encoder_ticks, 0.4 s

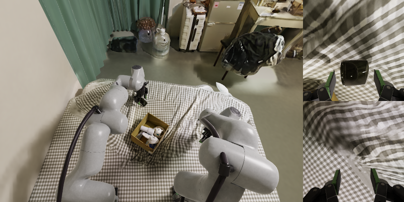R joints -19 -8 -9 -155 17 137 -98, 335 -390 131, -3 28 -96, 84 -51 -17, 61. L joints -10 60 -11 -61 3 113 -66, 701 22 53, -15 -6 -99, 75 -66 -7, 77. Camera -90 -16 1215, 56 -3 -83, -3 -100 1
1829,1956,1950,281,2243,3610,928,61,1934,2733,1920,1354,2086,3336,1294,77

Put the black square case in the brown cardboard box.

1829,1956,1950,281,2243,3610,929,61,1936,2717,1921,1317,2087,3367,1292,77
